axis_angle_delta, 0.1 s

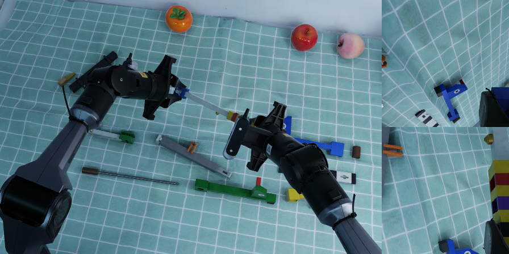R 376 -72 230, 62 32 -72, 79 -24 57, 18. L 453 105 201, 41 -51 -76, 77 -25 59, 24. Camera -5 3 1022, 41 6 -91, 15 -99 0

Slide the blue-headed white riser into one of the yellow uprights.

right position: 0.1 -0.3 -0.1; rotation: 0.27 0.22 -0.94 0.5; gripper: 0.0
left position: -0.1 -0.5 0.1; rotation: 0.05 0.99 -0.10 0.5; gripper: 0.0
